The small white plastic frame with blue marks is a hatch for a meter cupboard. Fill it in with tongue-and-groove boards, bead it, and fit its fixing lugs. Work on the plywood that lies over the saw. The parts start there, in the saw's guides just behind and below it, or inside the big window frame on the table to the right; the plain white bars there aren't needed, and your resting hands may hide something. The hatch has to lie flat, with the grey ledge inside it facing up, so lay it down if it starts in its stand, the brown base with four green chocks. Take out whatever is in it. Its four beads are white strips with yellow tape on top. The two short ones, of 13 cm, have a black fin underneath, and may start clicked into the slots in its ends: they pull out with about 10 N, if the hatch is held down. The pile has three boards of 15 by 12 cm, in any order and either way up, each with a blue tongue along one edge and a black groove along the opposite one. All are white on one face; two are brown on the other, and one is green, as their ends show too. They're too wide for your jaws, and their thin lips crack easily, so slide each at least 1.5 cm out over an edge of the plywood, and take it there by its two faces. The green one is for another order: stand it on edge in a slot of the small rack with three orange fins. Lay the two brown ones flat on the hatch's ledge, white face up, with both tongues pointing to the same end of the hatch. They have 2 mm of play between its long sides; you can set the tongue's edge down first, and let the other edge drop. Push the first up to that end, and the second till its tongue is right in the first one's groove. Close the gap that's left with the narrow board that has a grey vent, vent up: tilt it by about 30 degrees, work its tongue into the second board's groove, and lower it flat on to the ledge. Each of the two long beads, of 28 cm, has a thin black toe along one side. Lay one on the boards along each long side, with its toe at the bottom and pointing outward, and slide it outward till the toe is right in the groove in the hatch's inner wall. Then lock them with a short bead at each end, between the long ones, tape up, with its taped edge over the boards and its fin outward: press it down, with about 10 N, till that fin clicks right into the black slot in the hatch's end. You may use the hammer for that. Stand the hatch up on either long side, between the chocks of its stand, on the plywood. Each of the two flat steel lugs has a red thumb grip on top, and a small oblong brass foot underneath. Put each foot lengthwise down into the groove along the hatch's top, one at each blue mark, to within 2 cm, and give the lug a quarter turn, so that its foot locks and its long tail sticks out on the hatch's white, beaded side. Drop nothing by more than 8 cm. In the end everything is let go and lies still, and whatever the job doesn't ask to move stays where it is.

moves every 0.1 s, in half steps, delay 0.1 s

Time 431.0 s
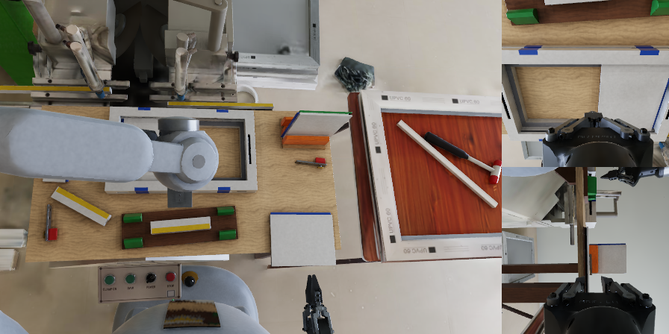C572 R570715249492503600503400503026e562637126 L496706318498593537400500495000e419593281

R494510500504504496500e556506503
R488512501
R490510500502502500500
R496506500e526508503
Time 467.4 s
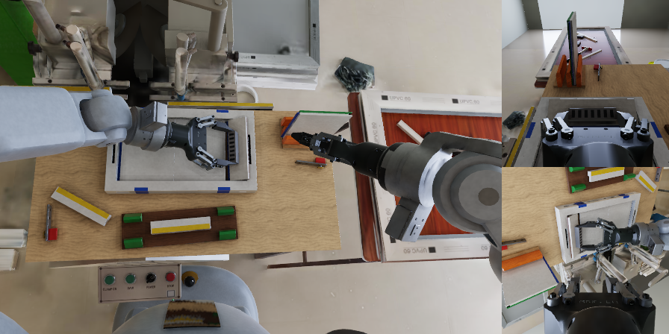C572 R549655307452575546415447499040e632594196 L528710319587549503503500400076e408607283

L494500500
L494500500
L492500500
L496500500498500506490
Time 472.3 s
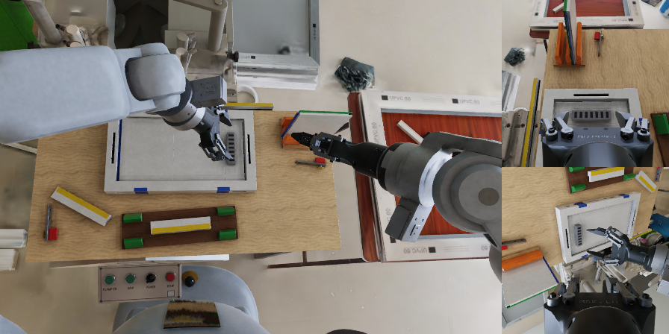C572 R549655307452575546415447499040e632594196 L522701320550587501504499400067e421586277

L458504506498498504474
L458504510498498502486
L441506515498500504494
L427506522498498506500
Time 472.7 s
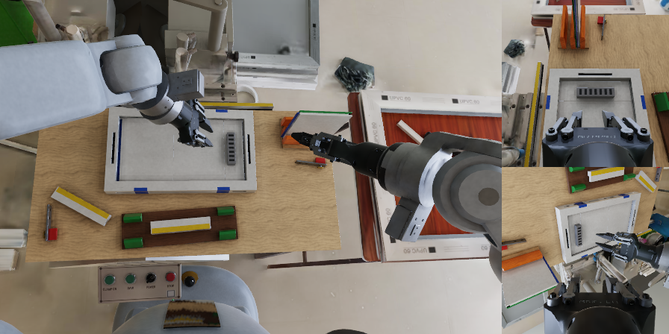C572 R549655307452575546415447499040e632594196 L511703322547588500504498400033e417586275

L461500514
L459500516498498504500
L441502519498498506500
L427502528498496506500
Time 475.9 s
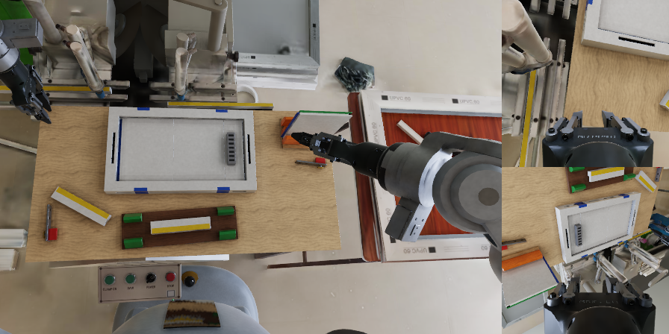C572 R549655307452575546415447499040e632594196 L424711333514598484517482403032e400592268

L463514526
L467512532504500506500
L458520540506502506500
L448528547506502508500
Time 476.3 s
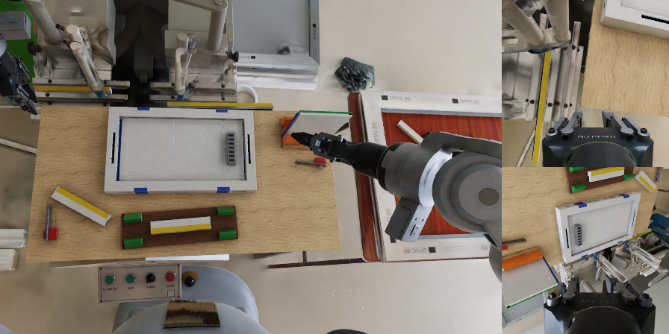C572 R549655307452575546415447499040e632594196 L415714339510598486518484403032e401596272

L467516532504500506500
L474516535506504504500
L466524548510508506500
L464530550510506506500
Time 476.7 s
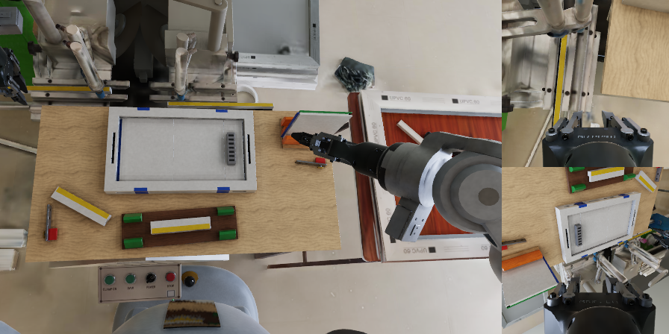C572 R549655307452575546415447499040e632594196 L407719347507599490516489402032e402601276

L480518535506504504500
L485516531506506504500
L488516533508508502500
L489516529506506502500
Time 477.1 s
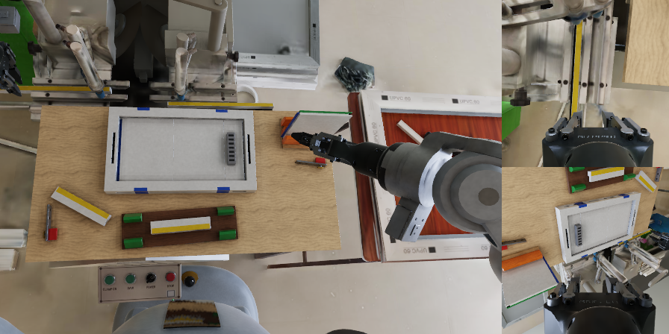C572 R549655307452575546415447499040e632594196 L402723354503600495512494401032e403605279

L491512522506504502500
L495510520504504502500
L497508516504504502500
L497508514
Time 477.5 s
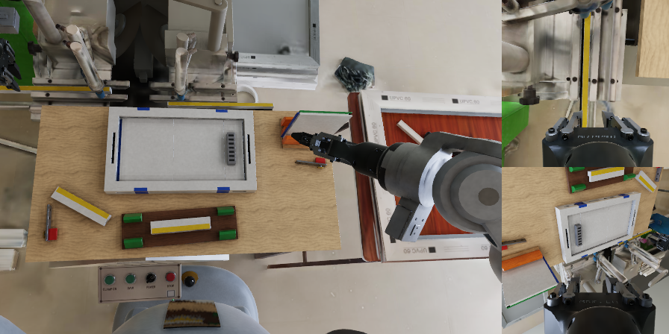C572 R549655307452575546415447499040e632594196 L400726358502600498510498400032e404607281

L500506510
L500506510502502500500
L501504512e494510500
L499506512502504500500e494512500
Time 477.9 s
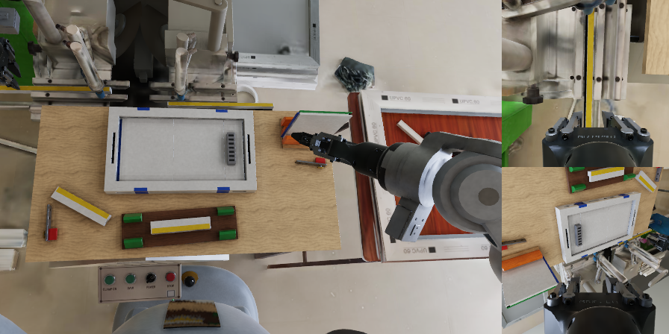C572 R549655307452575546415447499040e632594196 L399727360501600499508499400032e404609282

L498506506
L500502504
hold
hold
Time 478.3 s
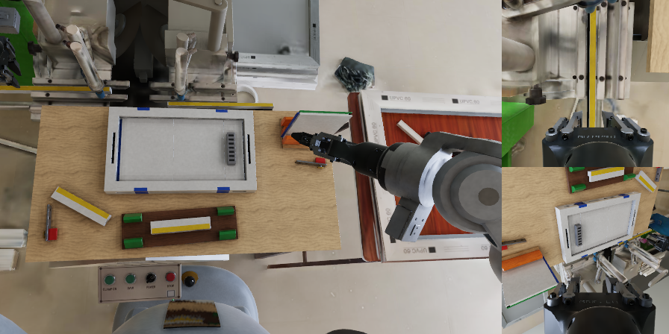C572 R549655307452575546415447499040e632594196 L398728361502600500507500400032e403610282

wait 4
L502516500
L502530500
L502534496
L504524500
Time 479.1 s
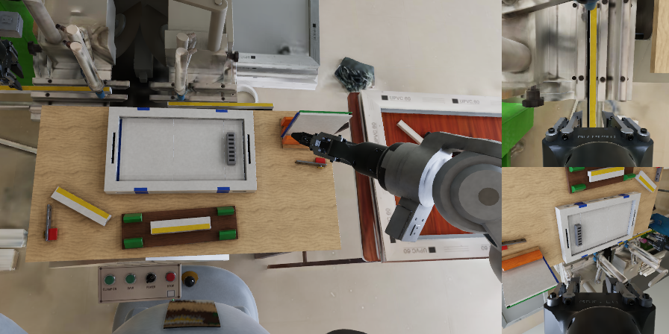C572 R549655307452575546415447499040e632594196 L399732361502600500507500400032e403612283

L504518500
L504514500
L502510500
L502508500
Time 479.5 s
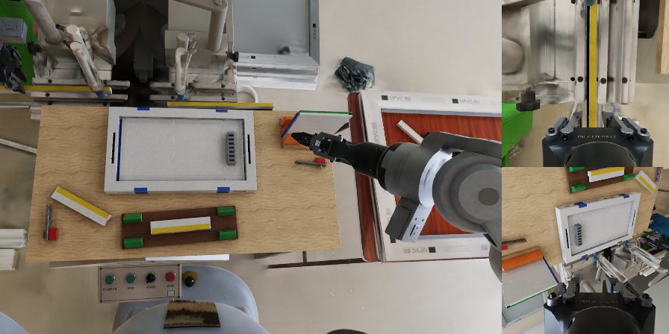C572 R549655307452575546415447499040e632594196 L399735361502600500507500400032e404614284

L502510502
L502510502
L502510502
L502508502
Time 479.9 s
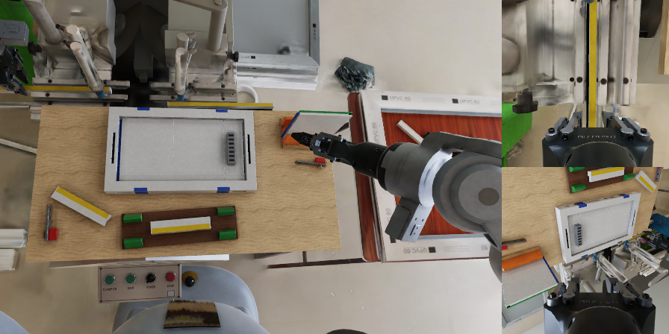C572 R549655307452575546415447499040e632594196 L399737360502600500507500400032e404615284

L502504502500502500468
L502502502500502500468
L500500502500500500480e494504496
L500500502500500500489e492504496
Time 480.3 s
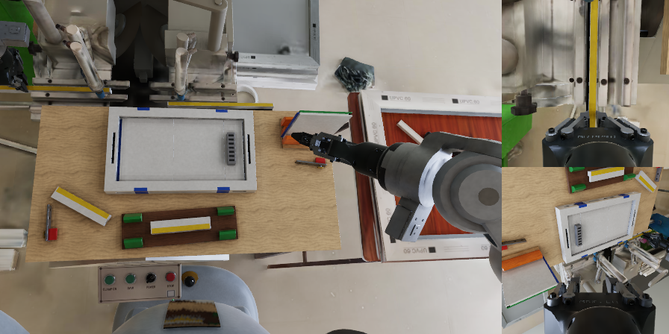C572 R549655307452575546415447499040e632594196 L399738361502600500506500400012e404616284

L500500500502498500489
L500500500502500500488
hold
hold
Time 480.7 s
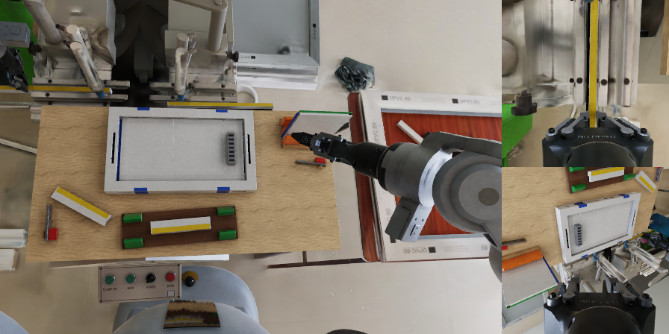C572 R549655307452575546415447499040e632594196 L399738361502600500506500400012e403616284

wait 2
L480496499
L458492498
L440492497
L436494497
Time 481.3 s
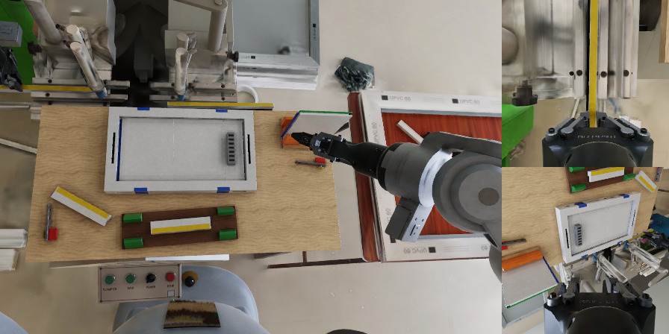C572 R549655307452575546415447499040e632594196 L395737361502600501505500400012e401617283

L440494495
L440492495
L462468498e481502487
L482444499e483486483
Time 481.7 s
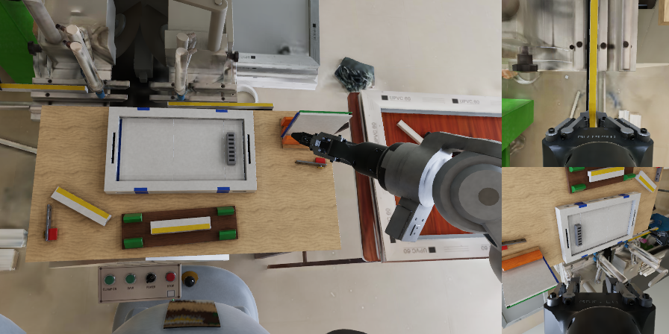C572 R549655307452575546415447499040e632594196 L385736360502600501505500400012e399618282

L502416506
L504406504
L500404502
L498406500
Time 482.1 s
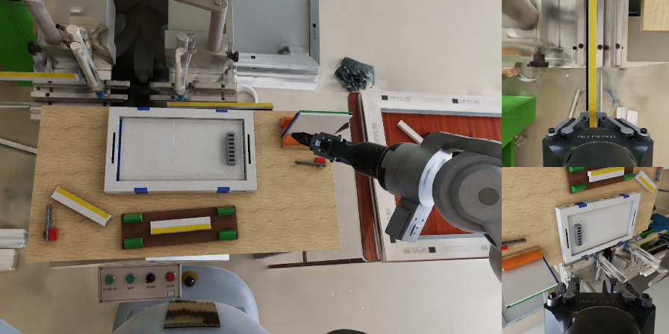C572 R549655307452575546415447499040e632594196 L383720360502600500506500400012e396612277

L491400488504492498490
L485390479510486496490
L486390467516482491490e441454407
L498394462519482489490e435464391
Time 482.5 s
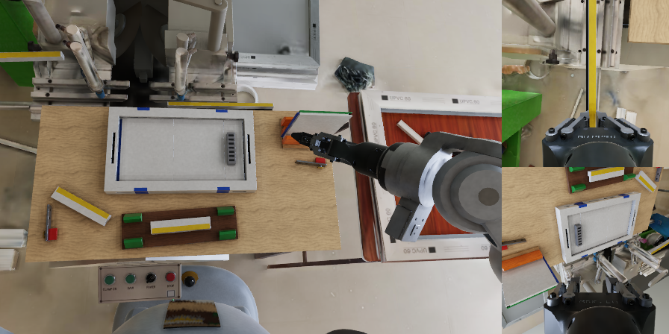C572 R549655307452575546415447499040e632594196 L381701358503600504511504401012e393603270

L526396467521488487490
L545396474522494491490
L567412475516500495490
L581422474510506498490
